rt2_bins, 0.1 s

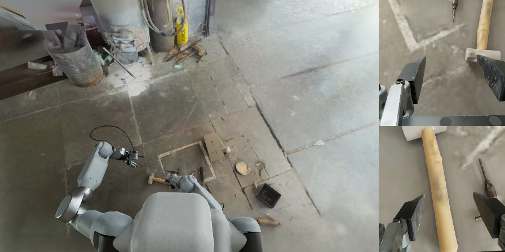R 302 121 77, 22 46 -86, 92 -39 2, 59. L 409 305 174, 1 -59 -81, -100 3 -3, 59. Camera 51 -34 1462, 44 2 -90, 2 -100 -1

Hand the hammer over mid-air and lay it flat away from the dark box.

0 128 133 126 127 129 131 108 128 130 126 130 128 121 109
